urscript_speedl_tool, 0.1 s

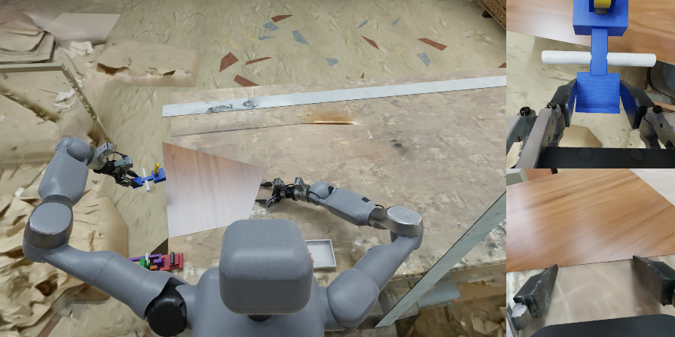R 54 1136 655, -85 45 25, 28 -1 96, 87. L -465 1009 631, 42 89 18, 39 0 -92, 46. Camera 1141, 2 82 57, 100 -2 0

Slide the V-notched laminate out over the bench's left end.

speedl(in_tool([0.023, 0.031, 0.046, 0.02, 0.00, -0.02]), a=5) # right
rq_move(5) # right
speedl(in_tool([0.000, 0.000, 0.000, 0.00, 0.00, 0.00]), a=5) # left
rq_move(255) # left
